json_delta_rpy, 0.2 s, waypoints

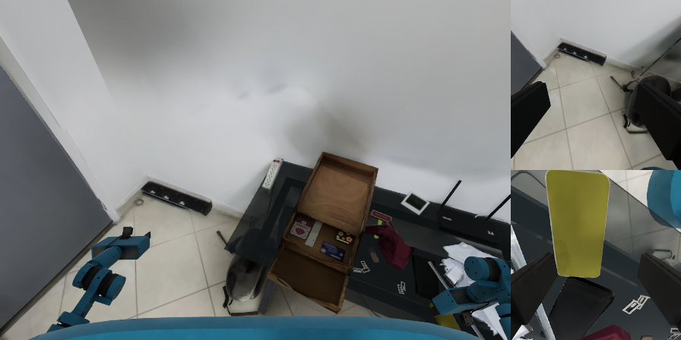R 301 -616 52, 1 1 -100, -11 99 1, 71. L 534 433 132, 76 4 -65, 3 -100 -2, 72. Base. Camera 61 -1 935, 71 0 -70, -1 -100 0

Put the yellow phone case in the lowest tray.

{"right": {"position": {"x": -18.3, "y": -19.7, "z": -4.7}, "rotation": {"roll": -0.9, "pitch": 0.4, "yaw": -2.7}, "grip": 1.00}, "left": {"position": {"x": 0.1, "y": 0.0, "z": 0.1}, "rotation": {"roll": -0.1, "pitch": -0.1, "yaw": 0.0}}, "base": {"forward": 0.0, "left": 0.0, "turn_left": -0.2}}
